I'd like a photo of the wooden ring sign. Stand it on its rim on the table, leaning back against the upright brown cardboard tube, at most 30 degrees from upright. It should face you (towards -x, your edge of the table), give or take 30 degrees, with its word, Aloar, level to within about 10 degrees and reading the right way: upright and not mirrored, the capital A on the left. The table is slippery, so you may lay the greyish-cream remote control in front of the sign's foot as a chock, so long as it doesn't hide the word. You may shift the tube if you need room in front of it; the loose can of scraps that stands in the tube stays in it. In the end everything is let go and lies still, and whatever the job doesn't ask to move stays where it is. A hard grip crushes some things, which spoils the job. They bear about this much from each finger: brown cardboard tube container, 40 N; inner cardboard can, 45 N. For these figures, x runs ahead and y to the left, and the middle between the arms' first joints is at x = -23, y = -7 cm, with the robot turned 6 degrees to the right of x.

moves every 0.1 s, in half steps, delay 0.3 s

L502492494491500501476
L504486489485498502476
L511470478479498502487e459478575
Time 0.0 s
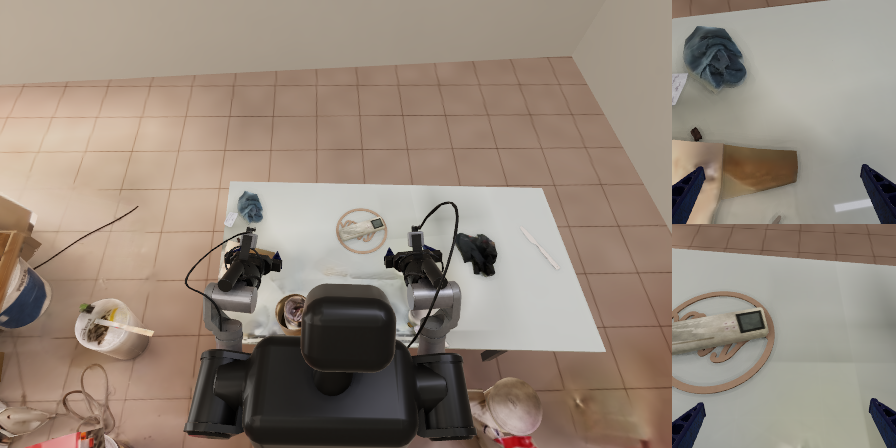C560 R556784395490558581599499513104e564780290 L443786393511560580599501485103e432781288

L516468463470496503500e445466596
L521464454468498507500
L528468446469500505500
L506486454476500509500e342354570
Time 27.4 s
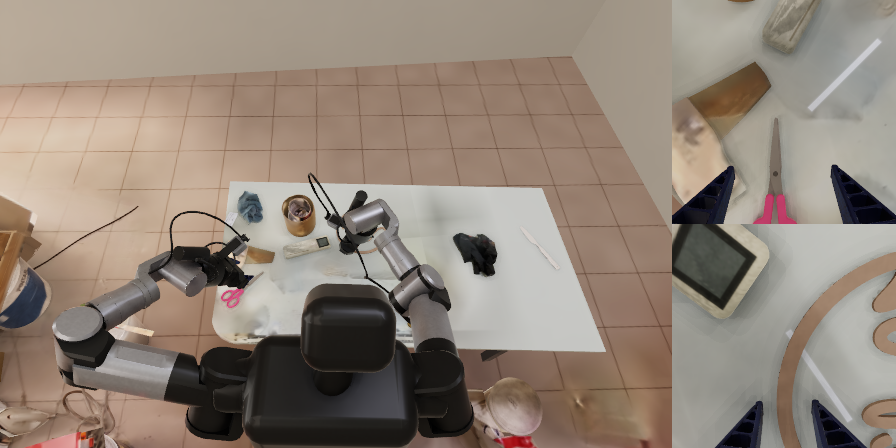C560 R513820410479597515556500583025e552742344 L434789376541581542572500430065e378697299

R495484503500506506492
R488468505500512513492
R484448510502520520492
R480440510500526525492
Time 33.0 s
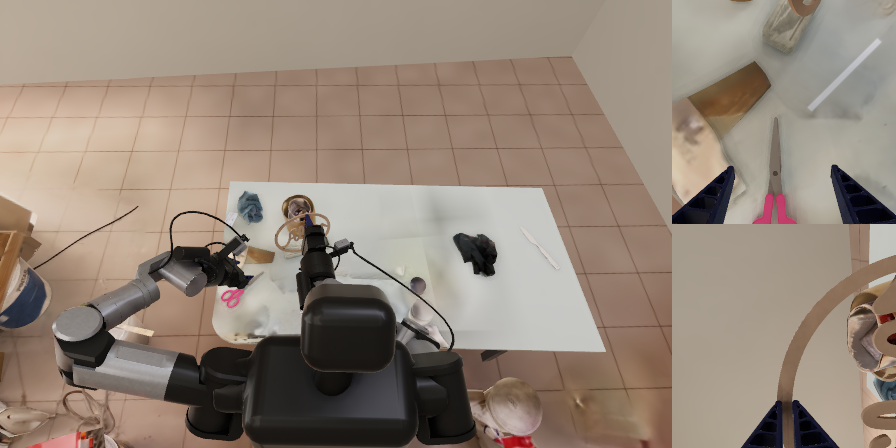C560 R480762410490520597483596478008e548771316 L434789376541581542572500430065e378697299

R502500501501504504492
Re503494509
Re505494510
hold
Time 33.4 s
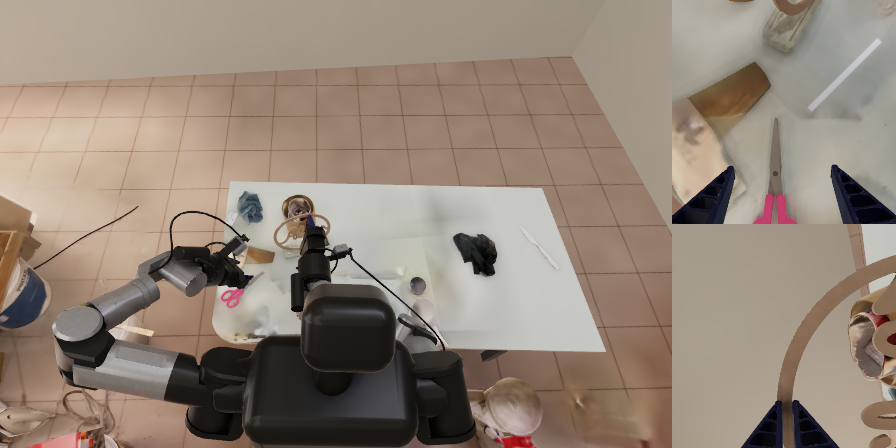C560 R481764410497520598473594480008e547770318 L434789376541581542572500430065e378697299

hold
hold
hold
hold
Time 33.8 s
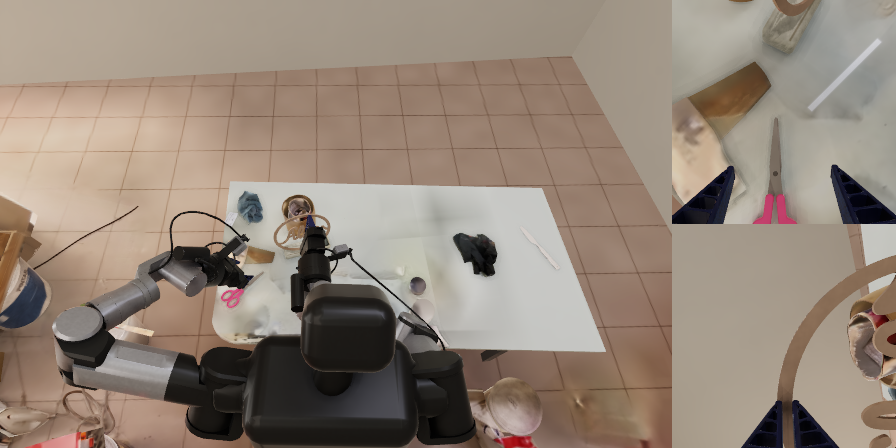C560 R482764410497520598473594480008e547769319 L434789376541581542572500430065e378697299

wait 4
R496502520
R494502540498502499492
R497508556
R494510559e499462548
R498510539e510462547
R500512527
R495526522
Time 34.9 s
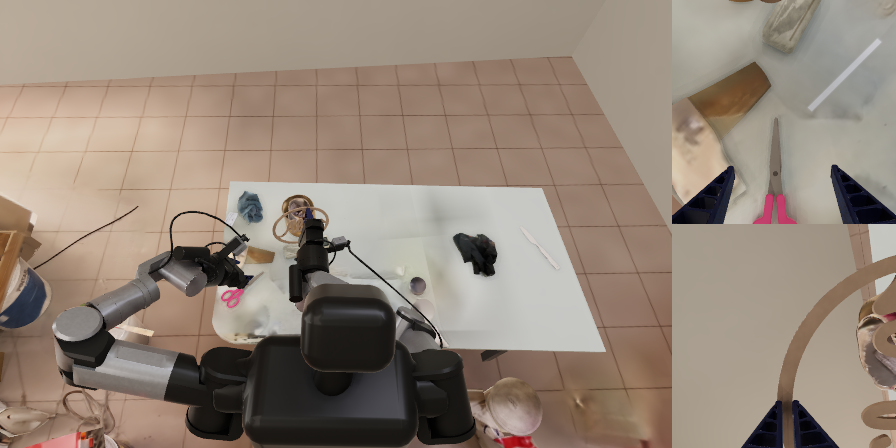C560 R480765418497521598472594479008e545766323 L434789376541581542572500430065e378697299

R502522515
R498520506e507482519
R497522503e508480521
R502522507
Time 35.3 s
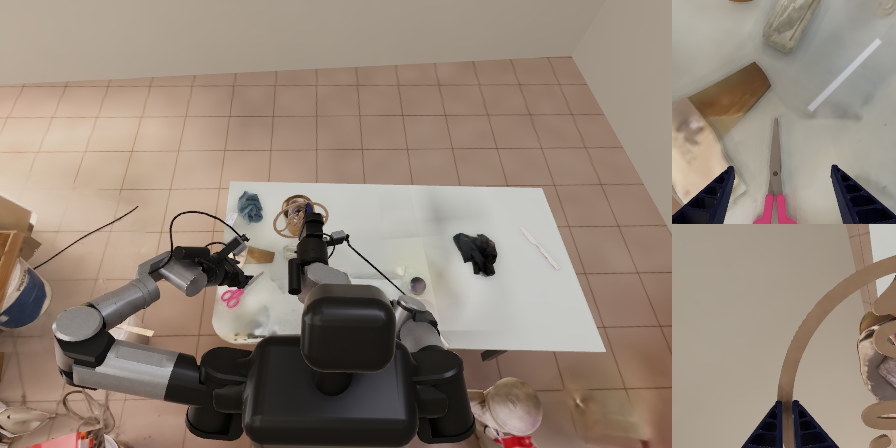C560 R480768424498520598473594480008e546762329 L434789376541581542572500430065e378697299

R499516504
R499514502
R497514501e504486514
R499516502e505482516
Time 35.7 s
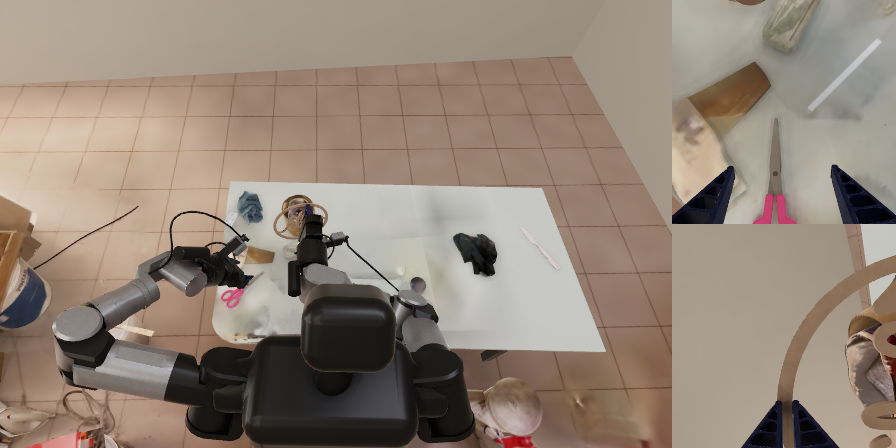C560 R480772424498520598473594480008e547759331 L434789376541581542572500430065e378697299

R503510505
R501514503
R499512502
R497508501
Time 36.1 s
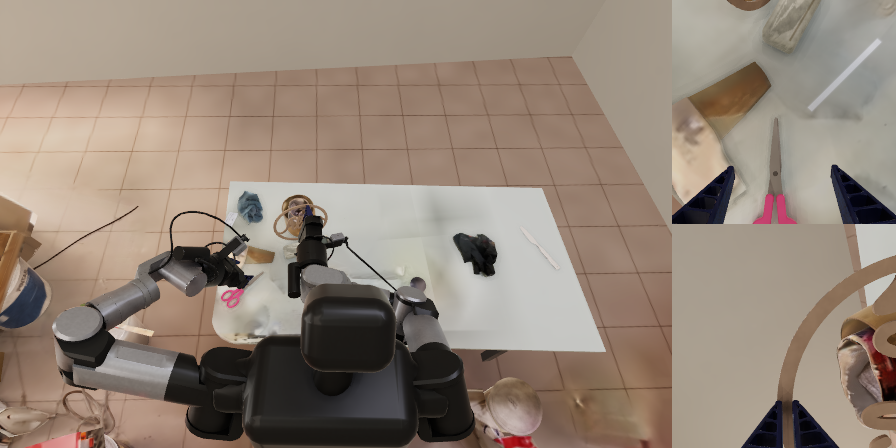C560 R479774425497520598473594480008e547758333 L434789376541581542572500430065e378697299

R498504499e500492506
Re502492507
hold
hold
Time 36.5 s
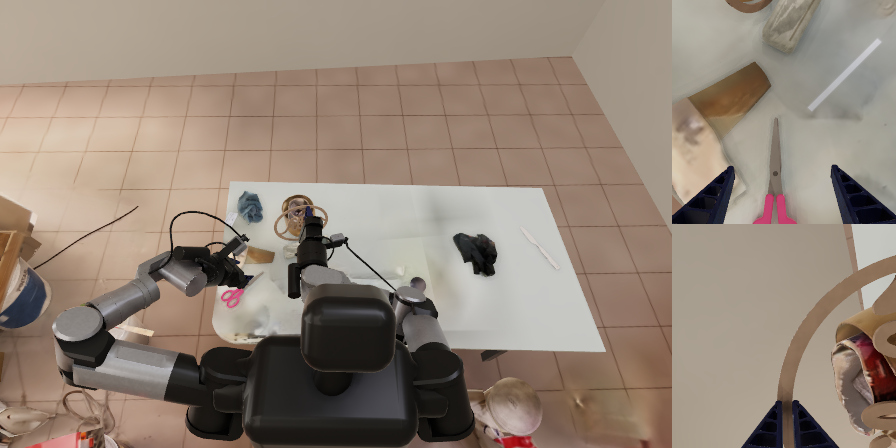C560 R479776425497521598473594480008e547758333 L434789376541581542572500430065e378697299

hold
hold
hold
R498504499
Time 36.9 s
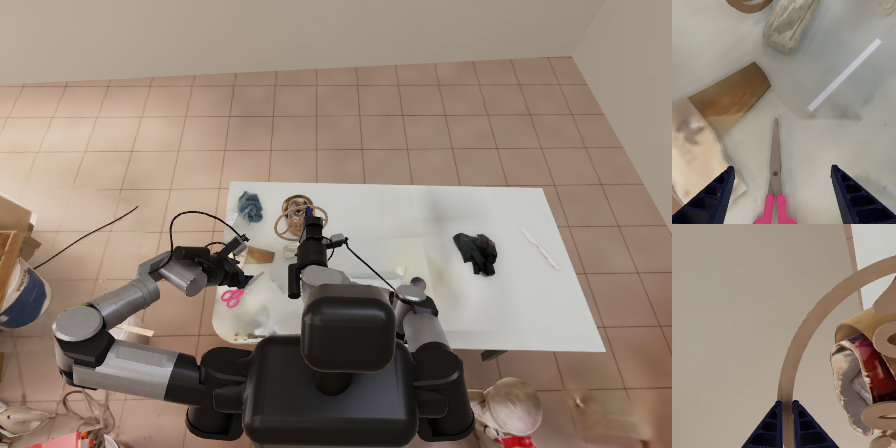C560 R479776425498520598473594480008e547757334 L434789376541581542572500430065e378697299

R500508500
R500510500
R500510500
R500512500e501488511
R500510500e502486513
R500500500500500500492
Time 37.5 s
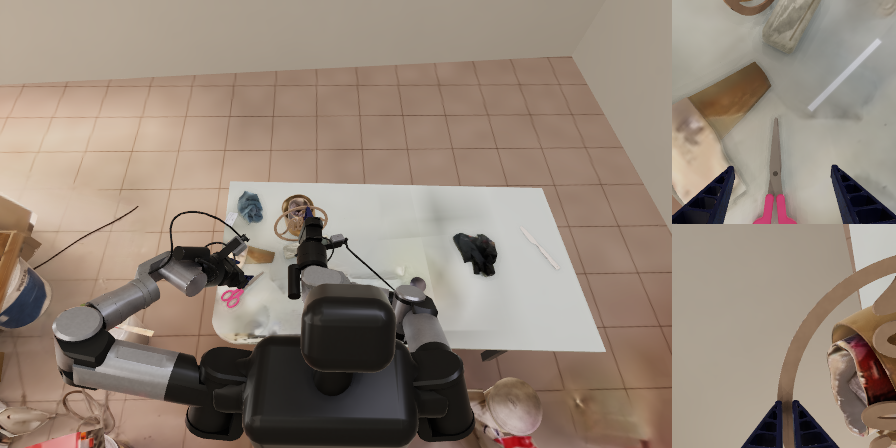C560 R479777425498520598473594480008e547757334 L434789376541581542572500430065e378697299

R500500500
hold
hold
hold
